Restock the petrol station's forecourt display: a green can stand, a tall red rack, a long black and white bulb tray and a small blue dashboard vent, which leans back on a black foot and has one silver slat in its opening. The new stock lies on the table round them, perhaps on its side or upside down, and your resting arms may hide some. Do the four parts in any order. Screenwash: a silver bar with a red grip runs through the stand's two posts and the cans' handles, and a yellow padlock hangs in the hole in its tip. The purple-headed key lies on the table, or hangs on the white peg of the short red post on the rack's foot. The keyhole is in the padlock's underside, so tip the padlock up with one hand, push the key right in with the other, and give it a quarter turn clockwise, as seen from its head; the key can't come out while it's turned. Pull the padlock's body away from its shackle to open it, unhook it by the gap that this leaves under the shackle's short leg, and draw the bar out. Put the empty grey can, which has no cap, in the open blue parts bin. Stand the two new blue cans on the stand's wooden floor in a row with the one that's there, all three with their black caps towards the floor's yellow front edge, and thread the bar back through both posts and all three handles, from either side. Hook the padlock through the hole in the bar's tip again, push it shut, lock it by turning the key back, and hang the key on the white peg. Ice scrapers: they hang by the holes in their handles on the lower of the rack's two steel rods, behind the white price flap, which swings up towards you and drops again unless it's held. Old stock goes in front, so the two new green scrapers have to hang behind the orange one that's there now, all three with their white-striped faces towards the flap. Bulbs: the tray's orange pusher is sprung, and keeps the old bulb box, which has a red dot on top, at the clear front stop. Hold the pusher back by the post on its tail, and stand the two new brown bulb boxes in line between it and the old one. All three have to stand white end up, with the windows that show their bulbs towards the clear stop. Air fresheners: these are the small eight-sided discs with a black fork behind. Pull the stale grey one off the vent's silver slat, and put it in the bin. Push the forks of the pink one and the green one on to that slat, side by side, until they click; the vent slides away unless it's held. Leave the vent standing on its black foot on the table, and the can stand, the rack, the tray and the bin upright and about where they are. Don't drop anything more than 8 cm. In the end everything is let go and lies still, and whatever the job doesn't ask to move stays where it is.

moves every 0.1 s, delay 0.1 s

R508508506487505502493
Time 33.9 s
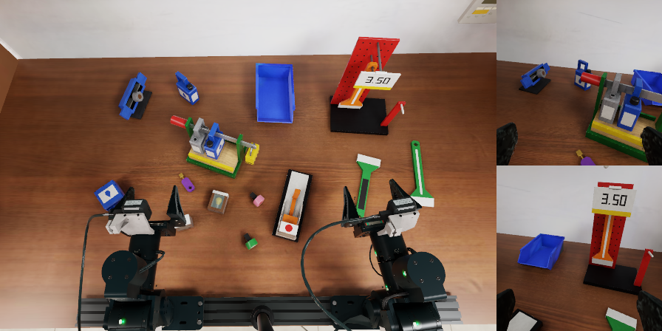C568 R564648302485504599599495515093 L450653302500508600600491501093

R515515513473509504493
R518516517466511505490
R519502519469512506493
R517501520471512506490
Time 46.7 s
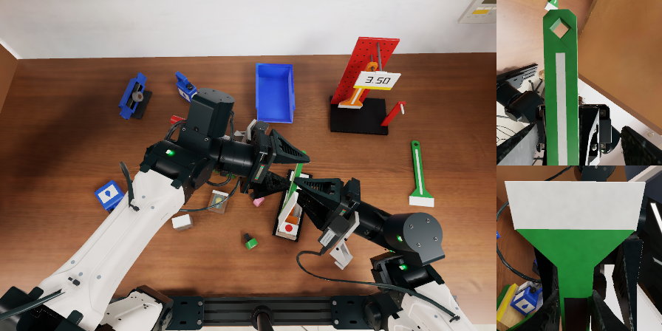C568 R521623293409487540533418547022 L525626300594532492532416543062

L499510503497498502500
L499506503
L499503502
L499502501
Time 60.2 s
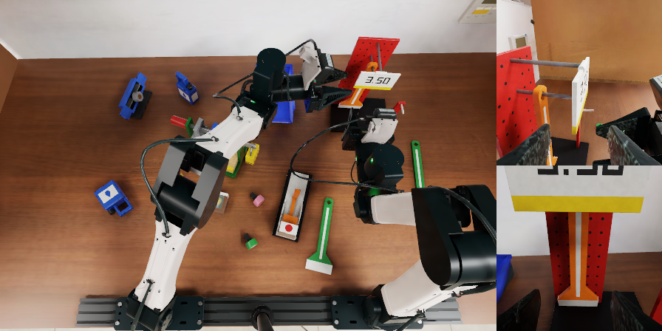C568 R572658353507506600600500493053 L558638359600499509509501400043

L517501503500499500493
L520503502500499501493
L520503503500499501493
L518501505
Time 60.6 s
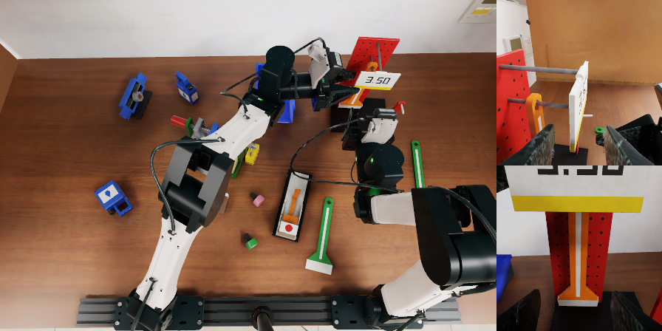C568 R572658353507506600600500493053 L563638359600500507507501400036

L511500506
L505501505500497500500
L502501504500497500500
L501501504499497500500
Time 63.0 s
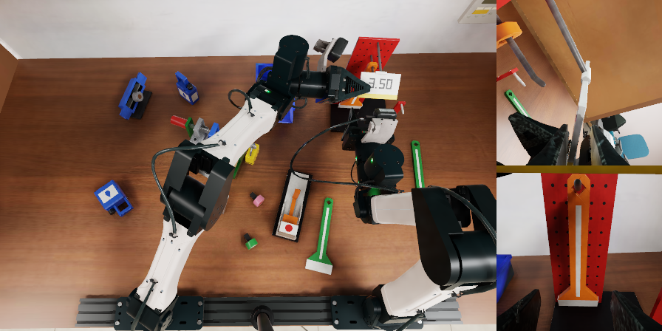C568 R572658353507506600600500493053 L566634352600506495503409459016

L493455488452505497500
L493461492451504498500
L497476496459502499500
L500491499468501501500
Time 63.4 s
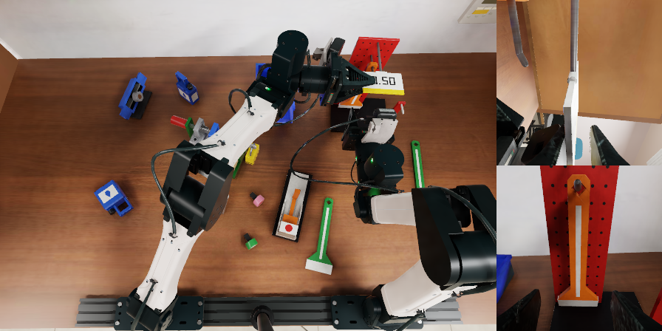C568 R572658353507506600600500493053 L566628351600501492501400506016

L500494499481501501500
L499495500490501500500
L498498500495500500500
L498499499
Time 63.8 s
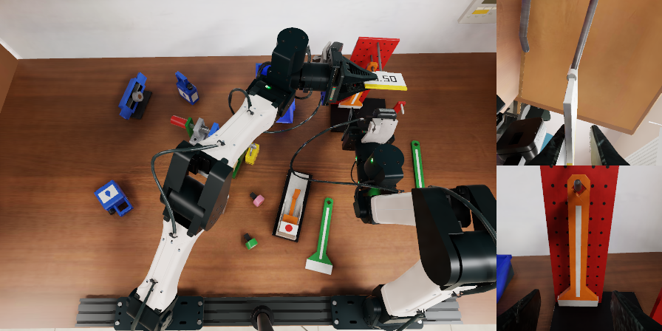C568 R572658353507506600600500493053 L566626351600500492502404527016

L498499499
L498499499
L498499499
L498499499
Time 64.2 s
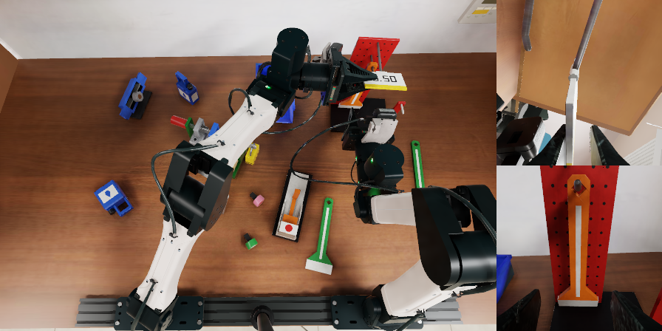C568 R572658353507506600600500493053 L566626351600500492502404529016

L499499499
hold
hold
hold
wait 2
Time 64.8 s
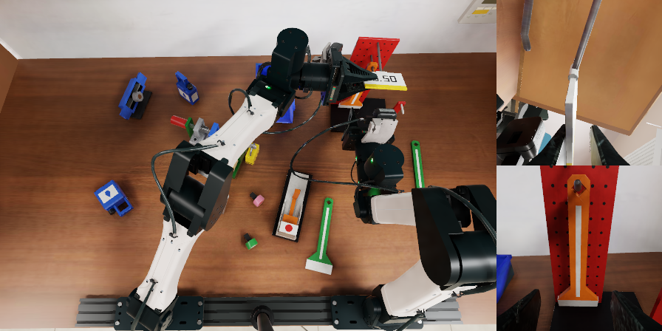C568 R572658353507506600600500493053 L566626351600500492502404529016

L499499499
L499498499
L499497499
L500496499
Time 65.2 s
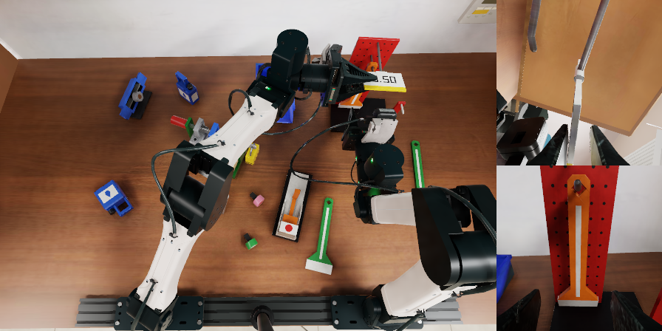C568 R572658353507506600600500493053 L566627351600500492502404529016

L500496499
L499496499
L499496499
L499496499
L500496499
L500496499
L500496499
R501500508500500500495 L499496499
R501500516501500500495 L499496499
R502498524503500500500 L500497499
R502499530503500500500
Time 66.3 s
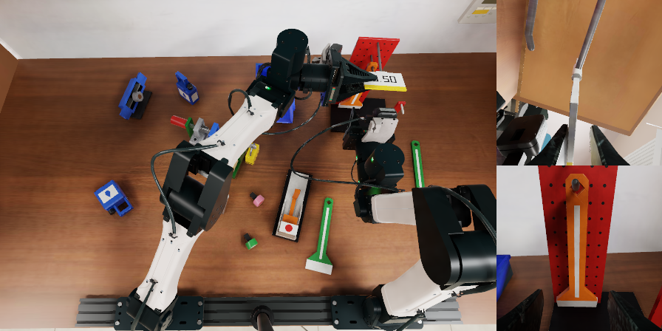C568 R573658355507506600600500493049 L566626351600500492502404529016

R502502531503500500500
R501501531503500499500
R501501531503499499494
R501500531503499499494
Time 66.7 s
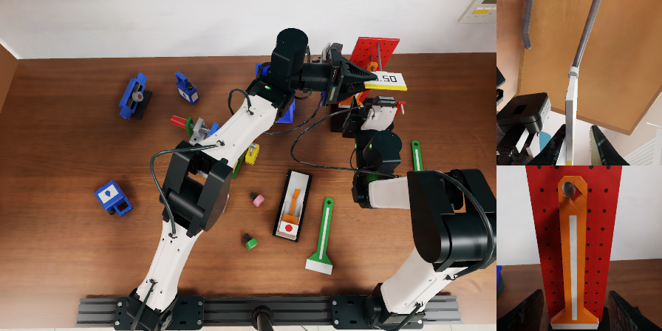C568 R574658363508503600600500492047 L566626351600500492502404529016

R501501529503499499495
R499503527
R498505519
R498505513
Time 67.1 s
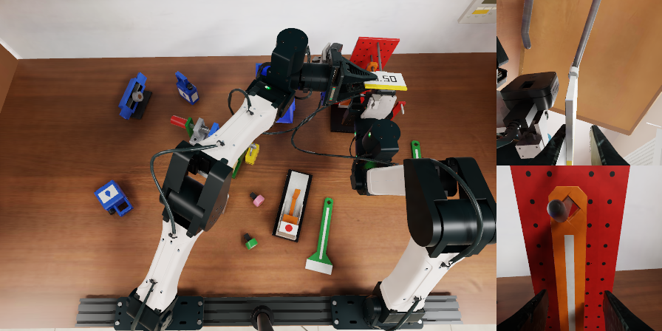C568 R574656370509500600600501491041 L566626351600500492502404529016

R498505509
R498506509
R498506509
R499505506
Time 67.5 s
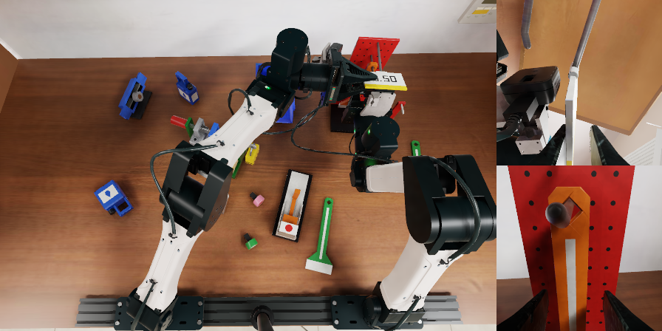C568 R574657371508500600600501492041 L566626351600500492502404528016

R499503503
R500500502
hold
hold
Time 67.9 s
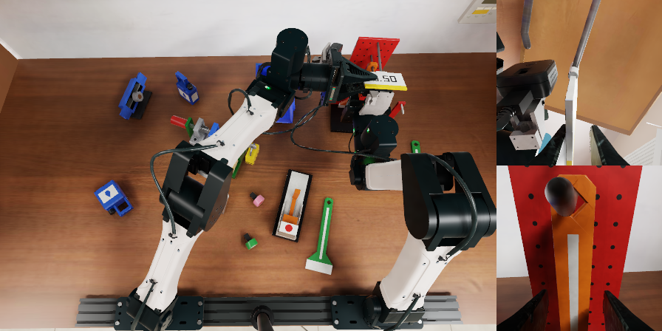C568 R574657373507500600600500493041 L566626351600500492502404528016

hold
hold
R500500500500500500469
R500500500501500500469
R500500500500500500485
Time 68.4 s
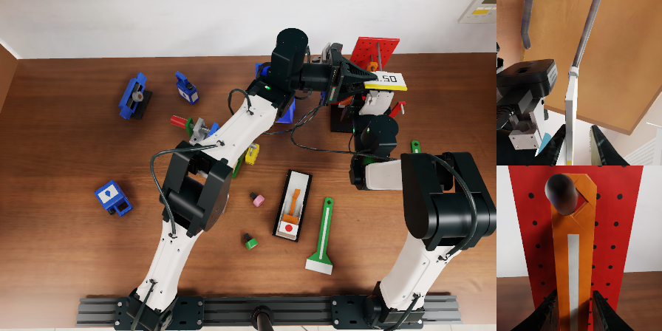C568 R574658373507500600600500493023 L566626351600500492502404528016

R500501500500500500489
R500500500500500500489
R500501500500500500489
R499496493
R499491487
R498491484499500501490
R497491481
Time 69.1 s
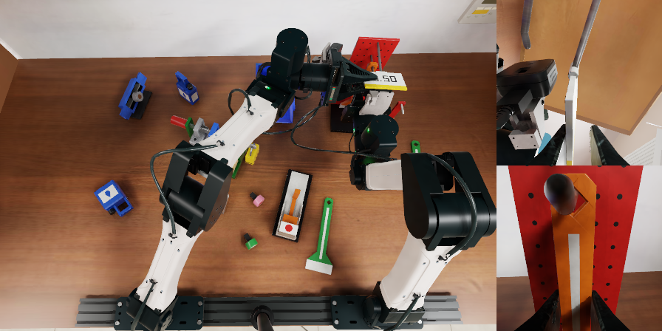C568 R574658372507501600600500493022 L566626351600500492502404528016

R496490481499501501490
R496491480
R495491480
R495491480
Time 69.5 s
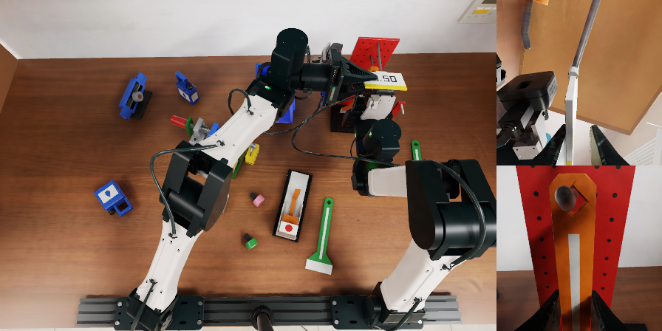C568 R574657368507503600600499493022 L566626351600500492502404528016

R494491480500501501490
R495491479
R495491479
R495492480500501502490
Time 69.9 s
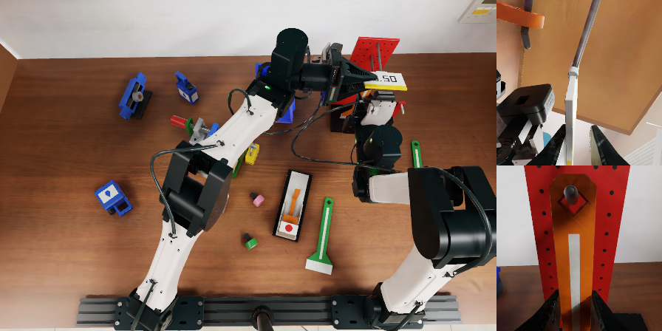C568 R574658364507504600600499493022 L566626351600500492502404528016

R495491480
R495491479
R495493472499501502490
R494496466496501503490
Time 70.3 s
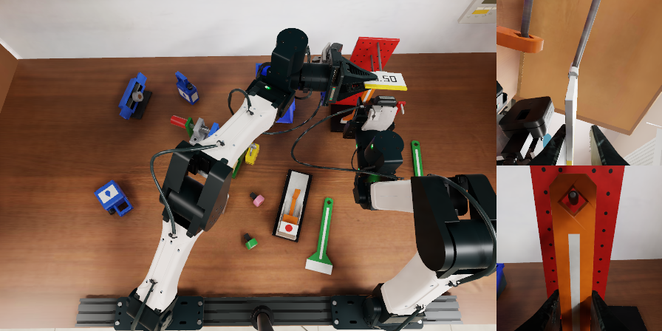C568 R573657360507505600600499493022 L566626351600500492502404528016

R494500454491501503490
R494501446488501504490
R494502443480500504490
R494503446473498505490
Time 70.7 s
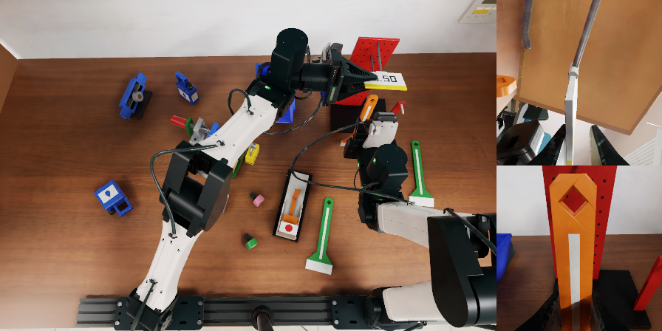C568 R572661346507525597600498494022 L566626351600500492502404528016

R498506446470499505490
R501508450469500505490
R499510456468499505490
R499514458466499504490
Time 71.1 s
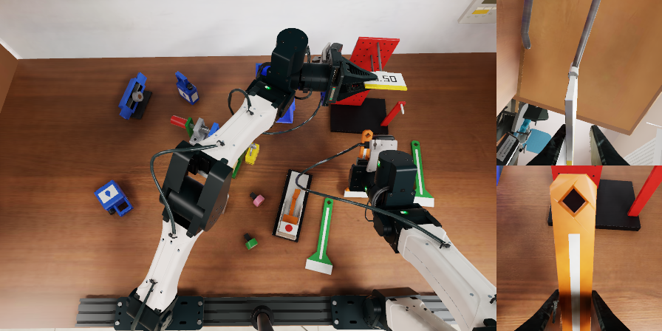C568 R573672323506569572600496496022 L566626351600500492502404528016

R498516457465498504490
R498518457464498504490
R498521455464497504490
R497524454463497504490
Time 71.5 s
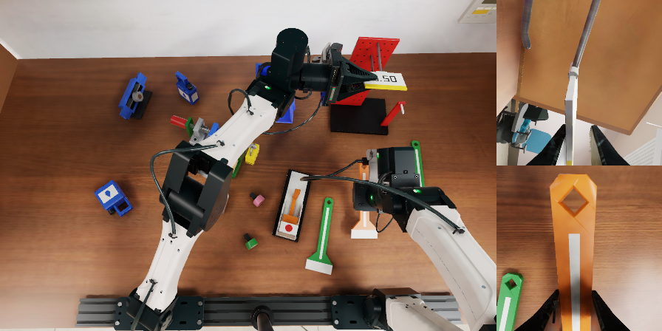C568 R573681304503596529600497498022 L566626351600500492502404528016

R497530466474497503490
R498536478484498502490
R498526491494499501490
R499519492496499501490
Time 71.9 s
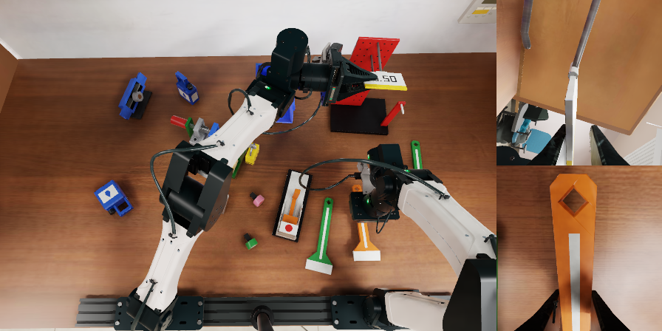C568 R573691295501600501600499501022 L566626351600500492502404528016

R499510493
R499506493
R499505492
R499505492
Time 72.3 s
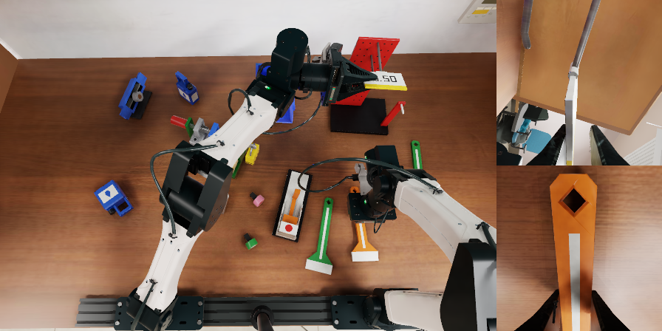C568 R573693295501600499600499502022 L566626351600500492502404528016

R499504492
R499504492
R500503492
R500502495
hold
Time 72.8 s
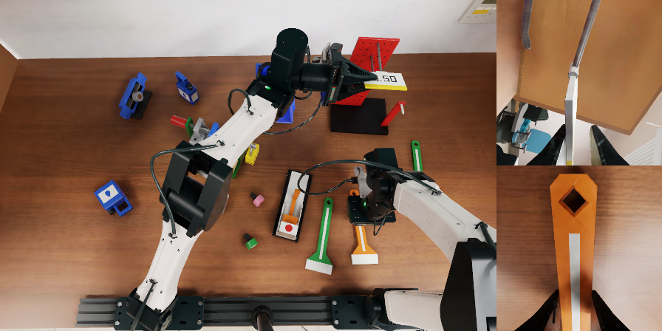C568 R573694293500600497600500502022 L566626351600500492502404528016

hold
hold
hold
hold
